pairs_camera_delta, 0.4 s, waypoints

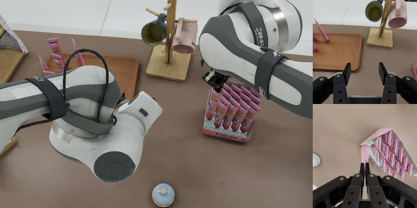R 171 -46 779, 0 57 82, 78 -51 36, 5. L -63 -20 806, 3 -38 93, 100 2 -2, 57. Camera 851, -1 -57 -82

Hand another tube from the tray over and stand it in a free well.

R: position x=+12 y=+21 z=+30 rotation rx=+1.0 ry=-1.3 rz=-3.2 grip=-5 | L: position x=-82 y=-5 z=+34 rotation rx=+0.9 ry=-4.8 rz=-6.5 grip=+1
